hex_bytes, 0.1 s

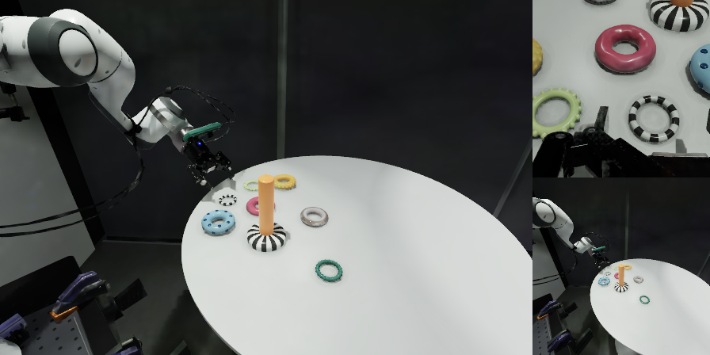R -155 456 776, 62 60 -50, -63 -1 -78, 88. Camera 512, -1 49 87, 100 2 0

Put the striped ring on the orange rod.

7DD8107E880B8127F0000
